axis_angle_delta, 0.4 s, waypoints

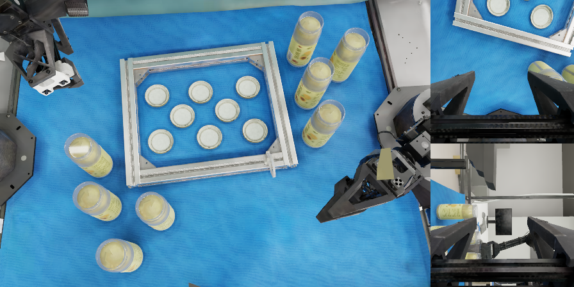R -186 -183 234, -55 84 1, 0 -1 100, 62. L 89 216 234, 9 -27 -96, -95 -33 0, 62. Camera -255 -12 784, 32 -1 -95, -6 -100 -1

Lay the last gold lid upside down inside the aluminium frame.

right rotation: 0.02 0.50 -0.86 0.1; gripper: 6.3
left position: 0.1 -0.1 -0.8; rotation: 0.93 0.37 0.07 1.7; gripper: 6.3
